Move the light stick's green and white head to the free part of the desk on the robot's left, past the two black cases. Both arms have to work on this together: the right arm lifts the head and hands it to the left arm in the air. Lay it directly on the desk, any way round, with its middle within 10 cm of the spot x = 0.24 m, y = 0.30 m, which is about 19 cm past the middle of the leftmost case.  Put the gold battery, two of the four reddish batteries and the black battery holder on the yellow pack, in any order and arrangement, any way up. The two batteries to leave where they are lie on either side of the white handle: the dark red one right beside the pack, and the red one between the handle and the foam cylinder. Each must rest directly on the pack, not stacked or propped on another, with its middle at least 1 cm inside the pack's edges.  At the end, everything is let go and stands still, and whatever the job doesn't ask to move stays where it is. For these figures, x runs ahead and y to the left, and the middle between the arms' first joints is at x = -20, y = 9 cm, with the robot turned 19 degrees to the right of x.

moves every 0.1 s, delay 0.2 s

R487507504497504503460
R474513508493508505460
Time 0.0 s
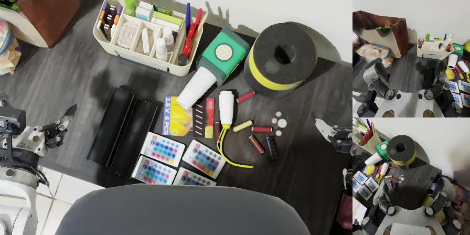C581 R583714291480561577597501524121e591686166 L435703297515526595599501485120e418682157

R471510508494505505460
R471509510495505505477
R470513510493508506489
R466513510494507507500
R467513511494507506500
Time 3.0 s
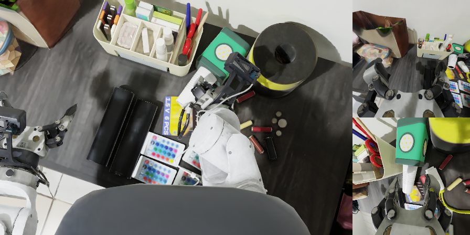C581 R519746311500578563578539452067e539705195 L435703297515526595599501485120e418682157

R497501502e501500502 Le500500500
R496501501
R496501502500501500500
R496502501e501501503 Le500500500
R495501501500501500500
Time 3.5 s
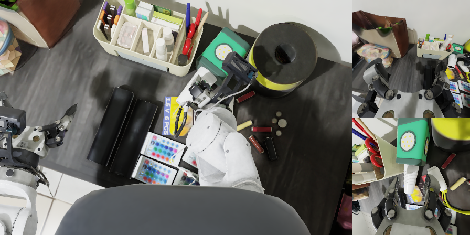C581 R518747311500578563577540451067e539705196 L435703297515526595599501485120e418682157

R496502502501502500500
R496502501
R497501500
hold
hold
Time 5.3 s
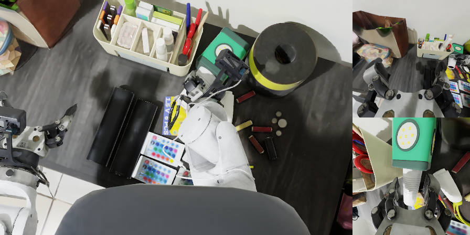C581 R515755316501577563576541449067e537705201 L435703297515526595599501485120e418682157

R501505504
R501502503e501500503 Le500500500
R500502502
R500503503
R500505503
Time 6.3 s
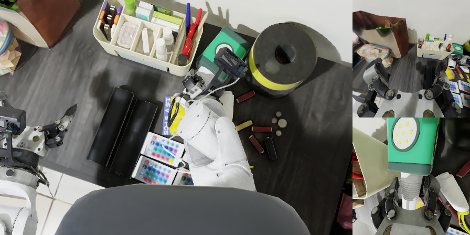C581 R515759318501577563576541449067e537704203 L435703297515526595599501485120e418682157

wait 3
R501500501500500500460
R501500501500500500460
R500500500500500500460
R500500500500500500460
R500500500500500500460
R500500500500500500460
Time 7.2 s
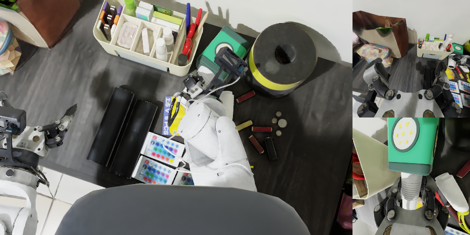C581 R515759319501577563576541449051e537705203 L435703297515526595599501485120e418682158

R502486497503497498490 L504499500497502497500
R503471494506494496490 L508499499494505495500
R502472494506494497490 L506496500496505496500
R500473491506490498490 L507495500495505495500
R501469488509485497490e518501476 L510496499492507492500
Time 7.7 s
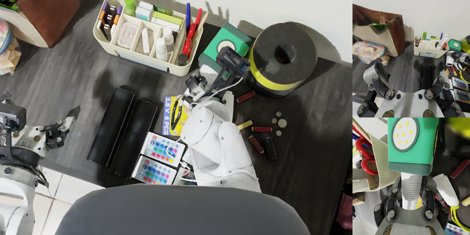C581 R516752318500574567579541454051e541705200 L437704296520530593598495481120e416682159

R501478491507490497490e507500481 L506495501496505495500
R501483488505491498490 L506495501496505496500
R500478487507486498490 L511497499492508493500
R501472484510483499490 L511494500491509492500
R499470482510483500490 L511494501491508492500
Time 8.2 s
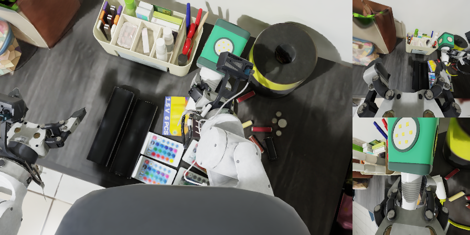C581 R517740313488565575588542477051e549706191 L442703295534538586594480472120e413684162

R501470480510488503490 L510495501492507493500
R499469479510491506490 L509496501493507493500
R499478483507494506490 L506497501495505495500
R493481483507495509490 L507498501494506495500
R485478480509494513490 L512498500491508492500
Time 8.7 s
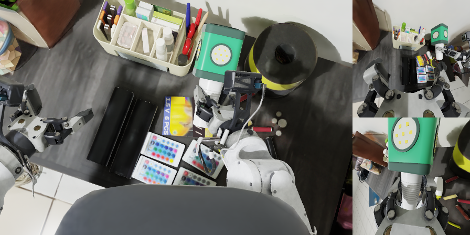C581 R515725305467550580587548506051e561703180 L449701295552544573585461463120e407687171

R490488485505496509490 L506498502495504495500
R484496489503494506490 L506498503496504496500
R472495489506489507490 L512499501493506493500
R475498489505491505490 L509499502494505495500
R474502491504490504490 L511500502494505495500
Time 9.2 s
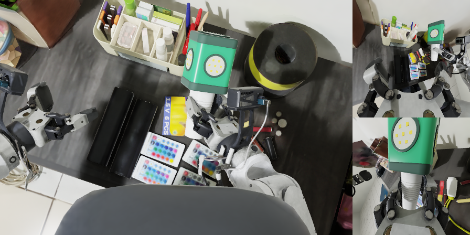C581 R508717298451534580577560522051e564700173 L454700295564545562575447460120e403690179

R466502491505487504490 L515500502493507493500
R471502493504489503490 L513501502494506495500
R471501493504489504490 L517503505494505495500
R469500494505488504490 L523505506494506494500
R471501494504489503490 L522505507495505494500
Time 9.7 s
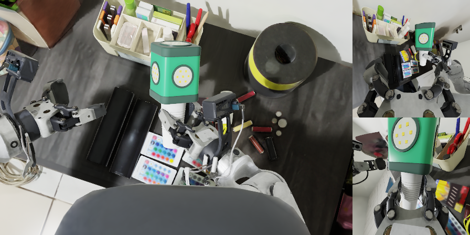C581 R495718293435525572567563539051e566701174 L459700295574544551566436460120e401692188

R477500496504491503490 L519506507497503497500
R481500496503493502490 L516506507
R485501497502494502490 L513505506
R487499497502495502490 L511505505
R490499498502496501490 L509504504
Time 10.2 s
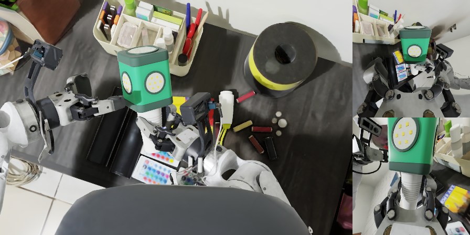C581 R482718290422516561555563555051e566703181 L469703299580542543559429460120e404695197

R491499498502497501490 L507503503
R493499499501498501490 L506502503
R493499498501498501490 L505502503499500499500
R493498498501497501490 L505502503
R492498498501497501490 L505503503
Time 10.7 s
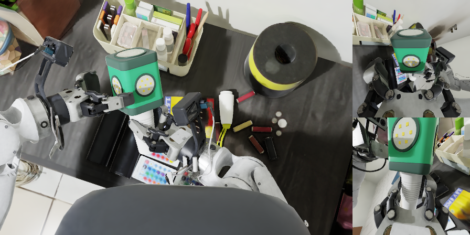C581 R478719290419513557551562559051e566704184 L473705301580542542558429460120e405696199

R494498499 L505502502
R496499499 L503501501
R497498499
R497498499
R498498499
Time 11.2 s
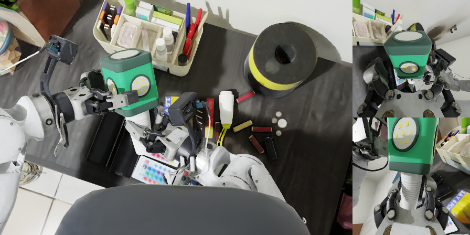C581 R476719289417513555549562561051e565704185 L475706301580542542558429461120e406696200

R498498499
R499498499
hold
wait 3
L500500500500500500460
L501500500500500500460
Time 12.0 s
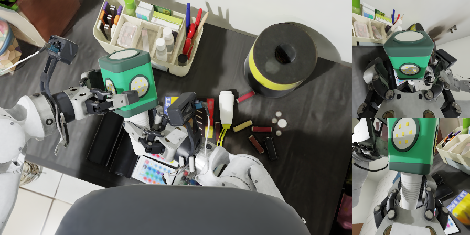C581 R476718289417512554549562561051e565704185 L475706302580542542558428461120e406696200

L501500500500500500460
L501500500500500500460
L501500500500501500460
L501500500500501500460
L500500499500500500460
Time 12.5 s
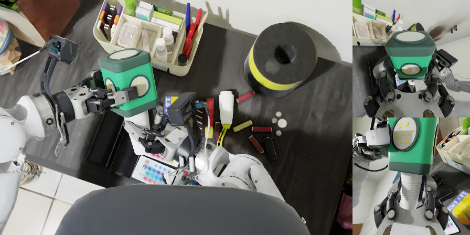C581 R476718289417512555549562561051e565704185 L475706302580542542558429461088e406696200

hold
hold
hold
hold
R500500500500500500514
R501500499500500500513
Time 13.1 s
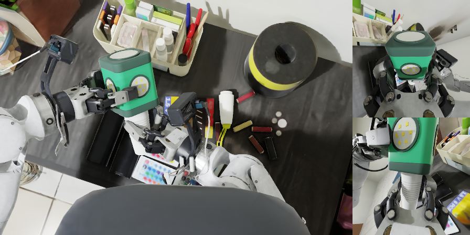C581 R476718289417512555549562561051e566704184 L475706302580542542558429461088e406696200

R514497493500500500511
R528495487
R536500486499501496500 L493503501499502504490
R536505487499501493500 L487506500498504509490
R530505492499501494500 L486505502499504509490
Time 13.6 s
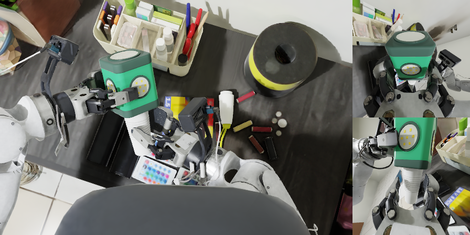C581 R482716285417512554549562562062e570702181 L475706301580543541558429461088e406696200

R530510494498502492500 L484506502499504510490
R534514495497502488500 L481509501498506513490
R528513496497502490500 L483507502499505511490e476485516
R528513498498502490500 L483506503499504511490e473482516
R532516496497502488500 L479510501498505513490
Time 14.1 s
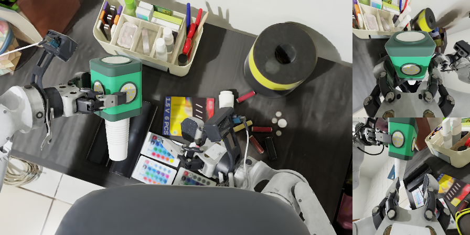C581 R497720281420525554558556559062e580697175 L467710300574559532567439457088e399692207

R527513498498502490500 L483507501499505510490
R526513498498502490500 L483506502499505511490e479480516
R532516497498502487500 L480508501498506513490e474474520
R527513498498501490500 L482507502499504511490
R527513497498501490500 L483507501498504511490
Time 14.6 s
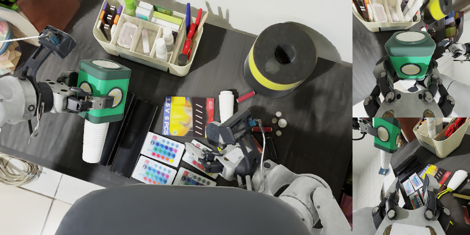C581 R510727279427541555569547556062e587693173 L459714300564573523573451453088e388684214

R532515497497502488500 L480509501498506513490e485478518
R527512497498502490500 L483506503499504510490e483475517
R527512497498502490500 L481506502499504511490
R532516496497502488500 L479508501498506514490
R527512498498502490500 L484506503499505511490
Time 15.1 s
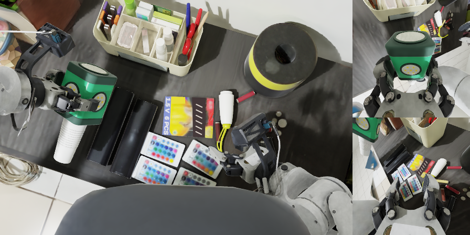C581 R523733278437555554577536553062e593688171 L450718299550585515577464448088e380674222

R527512498499502490500 L485506503499504510490e492480515
R532515496498502488500 L479509501498505513490e490476517
R527512497498501490500 L480506503499504511490
R526511497498501490500 L482508503499505510490
R532514497497502488500e504495498 L478512502498506513490
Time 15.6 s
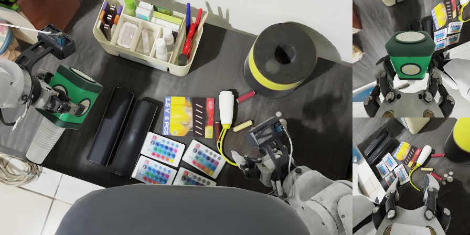C581 R537740276450568553584523550062e597684170 L441723299532594507578478441088e377667229

R527512498498502490500e502497498 L484510501498504510490e498485513
R526513498498502491500 L484514503498504510490e497484514
R531518496497502489500 L474521504498506514490
R528516497498502490500 L480518503498505511490
R519519498499501493500 L485521503499503507490
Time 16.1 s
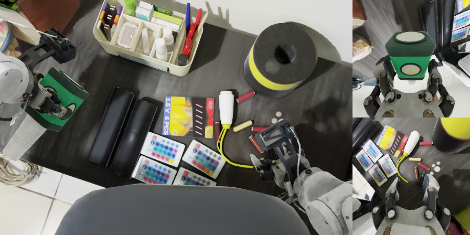C581 R549746274463578551587509548062e599682169 L432730299513599501575491434088e377662234

R515525498499501495500 L484527505500502506490e502495508
R513527498499501495500 L484530503499502506490e502493509
R509517500499501497500 L486519503499501505490
R504511501 L491515504
R503510502 L495516505
